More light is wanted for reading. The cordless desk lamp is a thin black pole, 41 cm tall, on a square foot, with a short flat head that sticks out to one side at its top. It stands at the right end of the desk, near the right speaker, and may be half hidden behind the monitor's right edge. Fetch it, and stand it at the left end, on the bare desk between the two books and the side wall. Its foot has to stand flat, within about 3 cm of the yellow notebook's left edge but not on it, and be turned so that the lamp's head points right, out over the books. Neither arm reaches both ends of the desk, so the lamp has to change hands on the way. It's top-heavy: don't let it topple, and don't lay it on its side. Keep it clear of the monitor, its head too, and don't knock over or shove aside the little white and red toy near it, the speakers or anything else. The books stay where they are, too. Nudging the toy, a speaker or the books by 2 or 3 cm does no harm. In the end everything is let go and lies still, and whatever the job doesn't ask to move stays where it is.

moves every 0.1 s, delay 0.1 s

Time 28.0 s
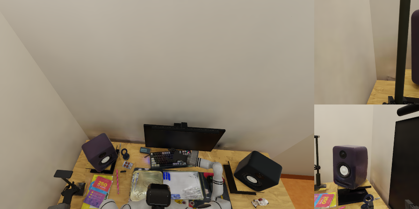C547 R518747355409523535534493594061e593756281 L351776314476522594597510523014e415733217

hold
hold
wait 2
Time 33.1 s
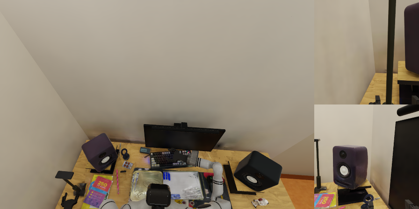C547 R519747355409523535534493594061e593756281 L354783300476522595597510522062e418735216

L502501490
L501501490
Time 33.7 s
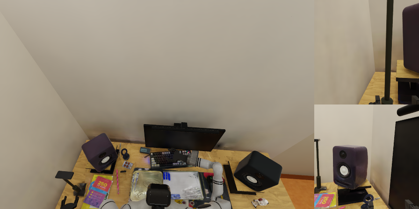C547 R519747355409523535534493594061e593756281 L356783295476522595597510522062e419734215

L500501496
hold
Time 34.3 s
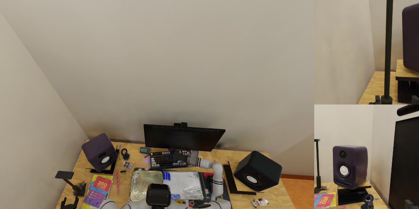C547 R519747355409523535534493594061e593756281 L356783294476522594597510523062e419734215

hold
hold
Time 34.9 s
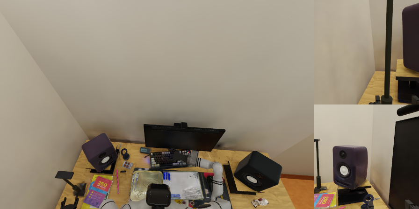C547 R519747355409523535534493594061e593756281 L356783294476522594597510523062e420734215

hold
hold
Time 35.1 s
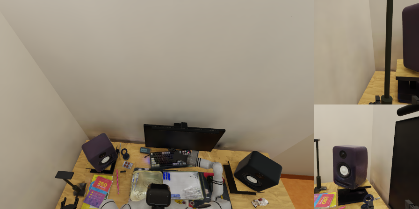C547 R519747355409523535534493594061e593756281 L356783294476522594597510523062e420734215

done
